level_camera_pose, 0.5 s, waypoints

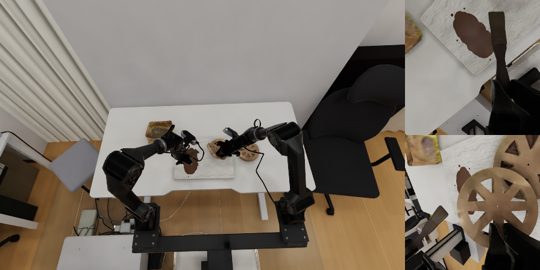R 61 1033 492, -63 77 -5, 77 62 -14, 14. L -123 953 428, 5 100 7, 75 1 -66, 20. Camera 1166, -2 86 51, 100 3 0
R515758373437577495577562486014 L469738357505600507575501434020

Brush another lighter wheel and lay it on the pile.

R519765379459590518591539513000 L466751369500600501583501444000
